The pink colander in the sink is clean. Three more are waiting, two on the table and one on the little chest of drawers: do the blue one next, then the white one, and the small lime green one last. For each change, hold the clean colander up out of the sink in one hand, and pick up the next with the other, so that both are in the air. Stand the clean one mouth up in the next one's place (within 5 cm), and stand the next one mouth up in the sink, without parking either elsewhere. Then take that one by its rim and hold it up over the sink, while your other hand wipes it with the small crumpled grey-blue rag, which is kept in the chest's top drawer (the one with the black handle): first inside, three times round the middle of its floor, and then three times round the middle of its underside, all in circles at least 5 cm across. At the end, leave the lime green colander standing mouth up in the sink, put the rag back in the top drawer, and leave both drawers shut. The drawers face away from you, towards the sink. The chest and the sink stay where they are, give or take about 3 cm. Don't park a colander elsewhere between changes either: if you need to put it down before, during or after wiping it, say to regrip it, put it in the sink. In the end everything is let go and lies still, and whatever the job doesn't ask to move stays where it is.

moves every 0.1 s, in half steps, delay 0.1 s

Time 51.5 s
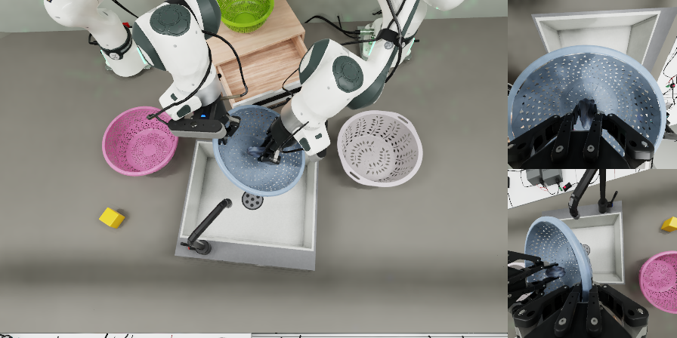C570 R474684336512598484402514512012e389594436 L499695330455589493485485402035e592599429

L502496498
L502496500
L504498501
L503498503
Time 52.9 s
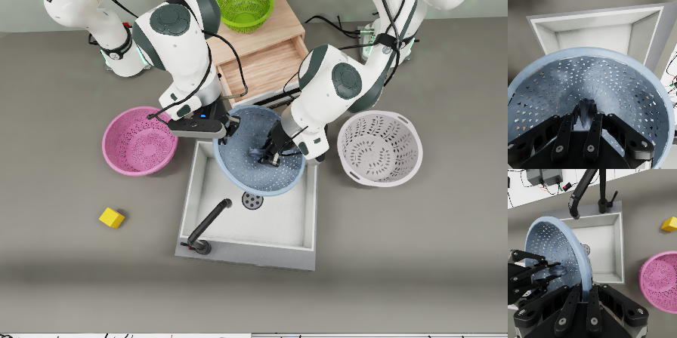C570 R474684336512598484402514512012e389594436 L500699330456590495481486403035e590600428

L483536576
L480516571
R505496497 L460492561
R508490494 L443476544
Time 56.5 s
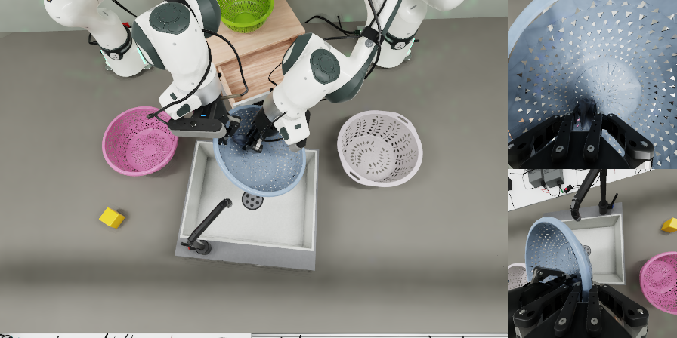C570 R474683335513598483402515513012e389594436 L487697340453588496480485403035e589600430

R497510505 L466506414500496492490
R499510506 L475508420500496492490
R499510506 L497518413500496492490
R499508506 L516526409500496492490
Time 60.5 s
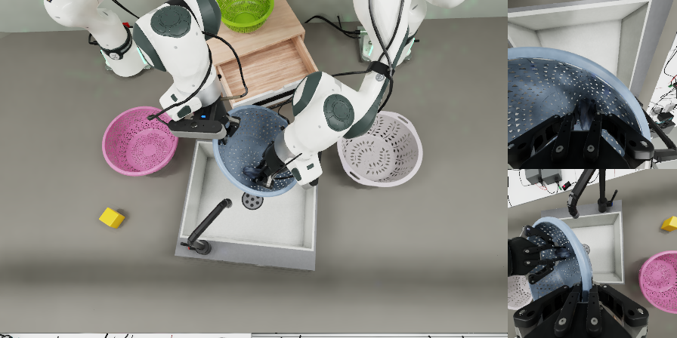C570 R474685336512598484402514513012e389594435 L496703318456589496480486403034e587609418

R503494497 L556532568
R503494497 L540524587
R503494497 L519516605
R501494496 L509512596
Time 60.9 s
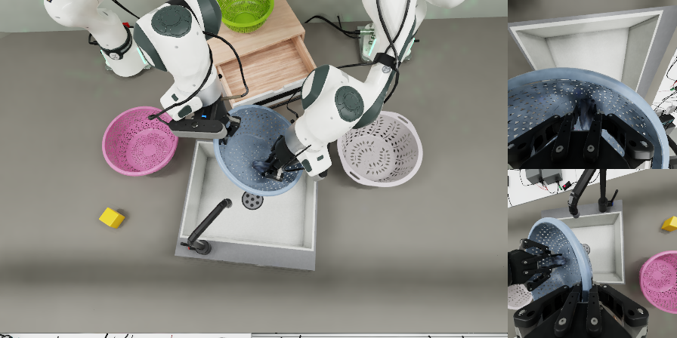C570 R474685336512598484402514512012e389594435 L502706323456589495481485403034e590604421

R499494496 L487502595
R499494496 L465492592
R499494496 L464492578
R499494496 L447484560
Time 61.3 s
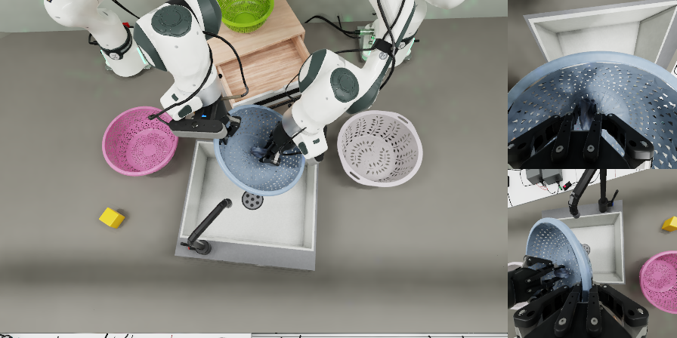C570 R474685336512598484402514512012e389594435 L500705335455589495480485403034e592600427

R500496498 L435480541
L442484528
L437480498
L434480473501498494490
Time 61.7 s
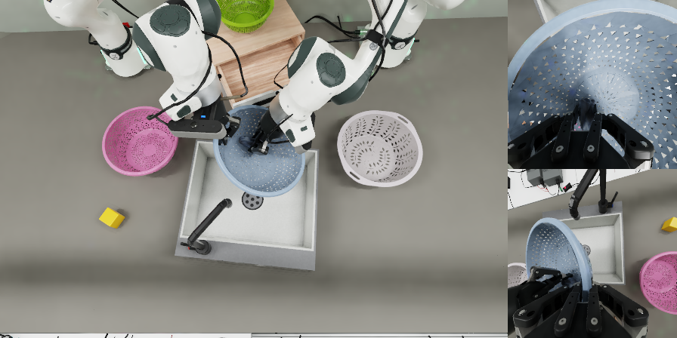C570 R474684335513598483402515512012e389594435 L491700340454589496480485403034e591599429

R499502504 L442490464501498494490
R497508505 L453498436501498494490
R494510507 L466506416502496492490
R496510507 L477510421502496492490
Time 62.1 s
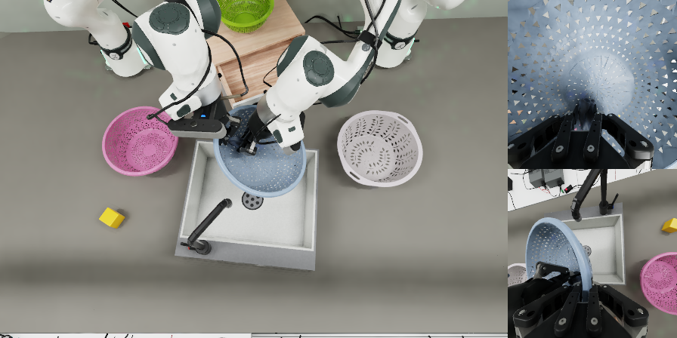C570 R475683335513598483402515512012e389594435 L484696337453588497480485403034e588602427

R496508507 L498518411500496492490
R497508505 L517526407500496492490
R499506506 L522528421500496492490
R499504504 L542534432499498494490
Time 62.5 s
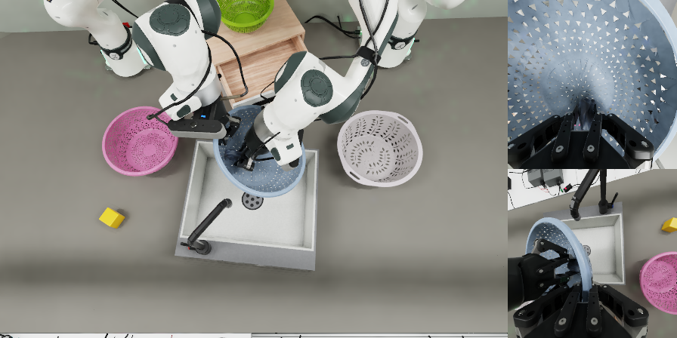C570 R474684335513598483402515513012e389594435 L484696326453588497481486403034e585608421

R499502504 L560540442497500493490
L556538459497500493490
L565542484
L572546508
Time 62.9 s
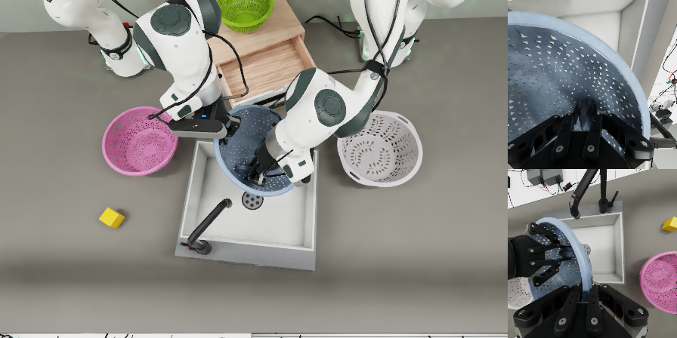C570 R474684336512598484402514512012e389594435 L491699317455589496481486403034e586610417

L565542521
R500496498 L566540544
R501494496 L565536566
R501494496 L556532568
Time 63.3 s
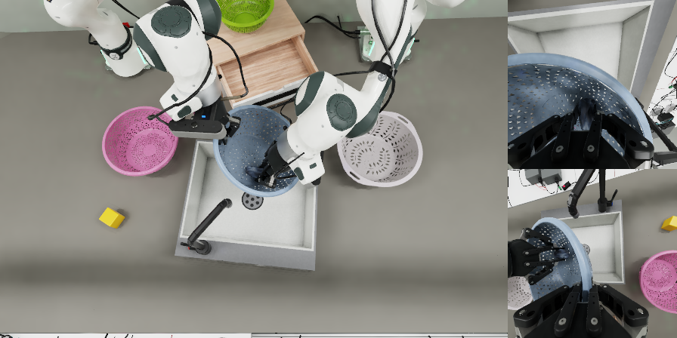C570 R474685336512598484402514513012e389594435 L497703318456589496480486403034e588608417

R501494496 L540524587
R501494496 L520516603
R501494494 L509512594
R501494494 L483476576
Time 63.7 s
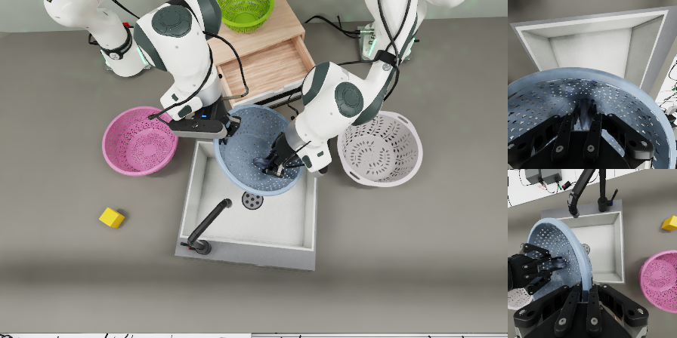C570 R474685336512598484402514513012e389594435 L502706325456590495481485403034e591603422

R501494494 L459442554
R499496496 L466416515
R497502497 L484402480
R494512501 L503428470501498494490
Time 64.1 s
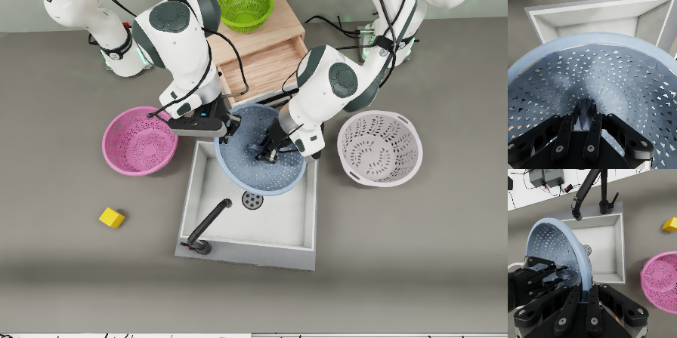C570 R475682335513598483402515512012e388594436 L497699333454589496480485403034e593599427

R494516501 L514458473501496494490
R494516501 L516488485502496492490
R494516501 L513504497502496492490
R496512499 L508506500502496492490
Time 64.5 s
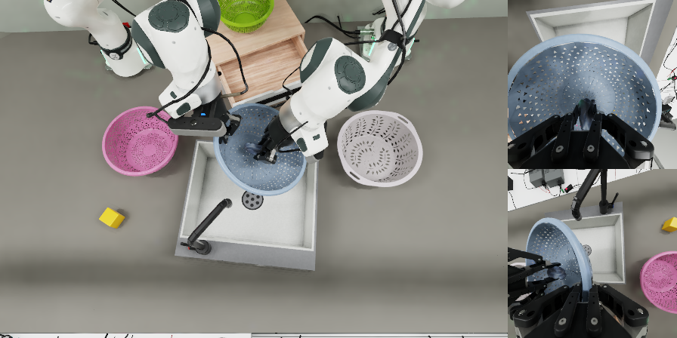C570 R475683336513598483402515513012e388594436 L497691330453588496480485403034e594599427

R498508498 L509506498502496492490
R501504496 L507504497501496494490
R501502496
R503502497
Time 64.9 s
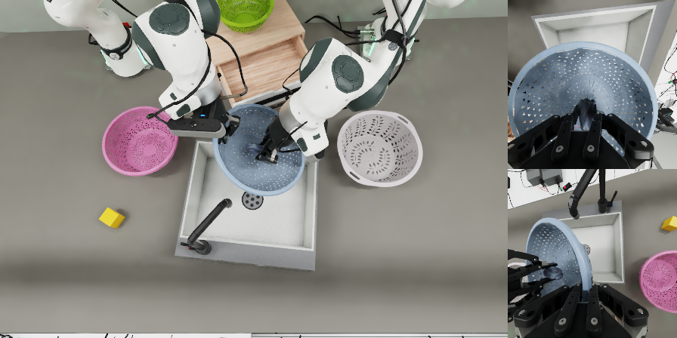C570 R474684336513598484402515513012e388594436 L498691330455589496481486403034e594599427

hold
R503498497
R503498497
R503498497
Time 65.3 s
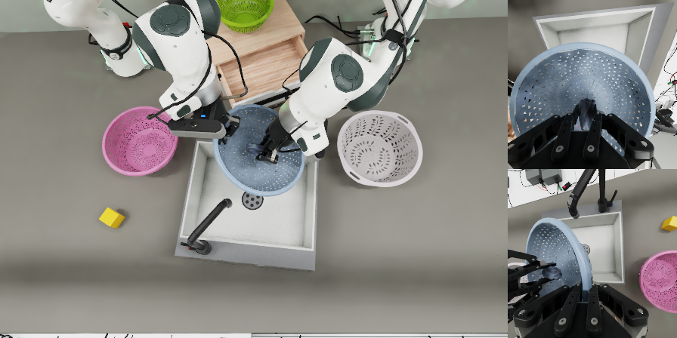C570 R474684336512598484402514513012e389594436 L498691330456590496481486403034e594599427

R503498497
R503498497
R503498497
hold
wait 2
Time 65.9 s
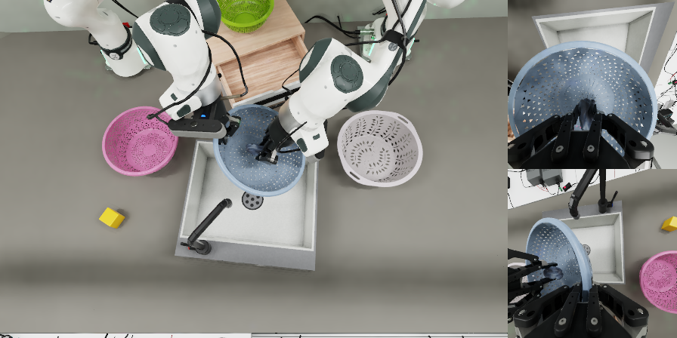C570 R474684336512598484402515513012e389594436 L498691330456590496481486403034e594599426

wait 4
L510478502
L520456502
L537434500501500506490
L553416500502500511490
L559418503501500515490
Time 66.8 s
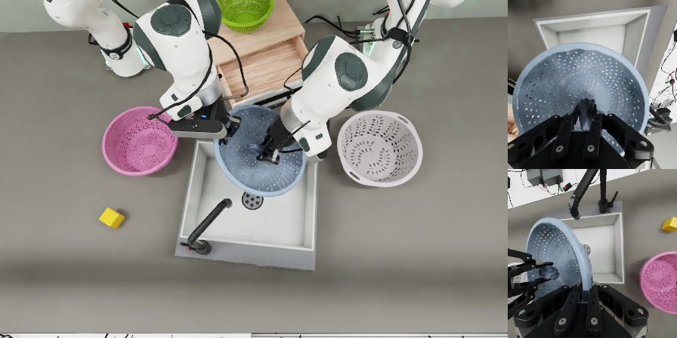C570 R474684335512598484402514512012e389594435 L500687328455589496482486403034e596598427

L569424503504500528490
L573436504505502542490
L561462512504502536490
R498500498500498492490 L567468511504500538490
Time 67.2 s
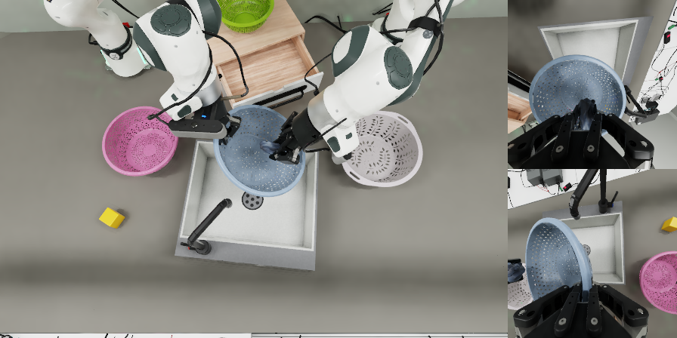C570 R474684335512598484402514512012e389594435 L507676325447585496485486402034e601595428

R497500493500498484490 L565460513504500544490
R497502497502498484490 L547466517502500537490
R493508503506496473490 L559460509501500539490
R494506507507492461490 L564452506502498546490
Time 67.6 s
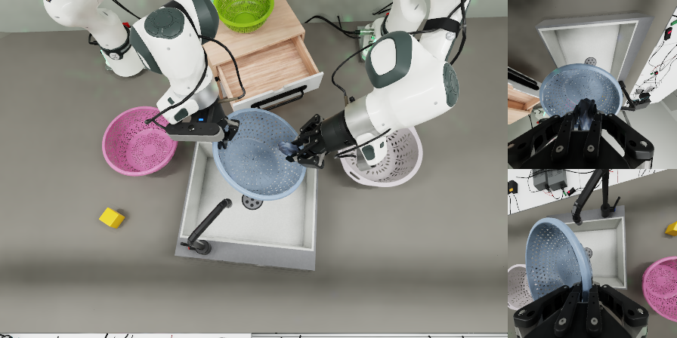C570 R474684332516597481402519510012e388594435 L517672322431573498488486402034e608593430

R493504513506494466490 L551460510500498537490
R486498515506494462490 L558460505501496541490
R491490523506494456490 L558454505502496546490
R495482523506490448490 L556452505500496553490
